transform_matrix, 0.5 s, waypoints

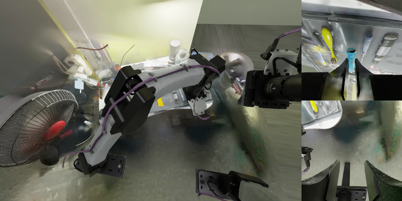R 268 -269 183, 48 1 -88, 4 -100 1, 45. L 375 -95 38, 14 -6 -99, -38 92 -11, 11. Camera 54 -2 564, 42 13 -90, 15 -99 -8
right matrix: 0.876 0.036 0.482 0.268 0.036 -0.999 0.009 -0.269 0.482 0.009 -0.876 0.183; gripper: 0.045
left matrix: -0.915 -0.376 0.144 0.375 -0.388 0.920 -0.059 -0.095 -0.111 -0.110 -0.988 0.038; gripper: 0.011

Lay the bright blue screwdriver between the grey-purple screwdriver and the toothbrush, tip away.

right matrix: 0.876 0.034 0.480 0.268 0.034 -0.999 0.008 -0.269 0.480 0.010 -0.877 0.183
left matrix: -0.925 -0.354 0.136 0.371 -0.365 0.928 -0.072 -0.100 -0.100 -0.117 -0.988 0.032; gripper: 0.000
